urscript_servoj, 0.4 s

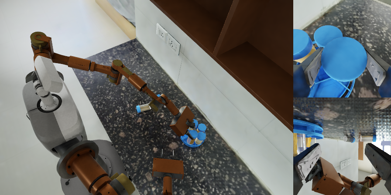R joints 90 -100 -51 -114 70 86 112, 362 -308 82, 56 73 -40, -80 61 -1, 58. L joints 6 112 -13 -40 -64 31 -20, 540 -304 112, 28 -73 -62, -89 -45 12, 47. Camera 73 -543 1185, 29 46 -84, 85 -52 0
servoj([1.5663, -1.7400, -0.8898, -1.9972, 1.2296, 1.4974, 1.9514]) # right
rq_move(80) # right
servoj([0.1022, 1.9594, -0.2298, -0.7067, -1.1142, 0.5393, -0.3572]) # left
rq_move(113) # left

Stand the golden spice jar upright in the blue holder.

rq_move(83) # right
servoj([0.0599, 1.9612, -0.1017, -0.7320, -1.0677, 0.5313, -0.4645]) # left
rq_move(251) # left
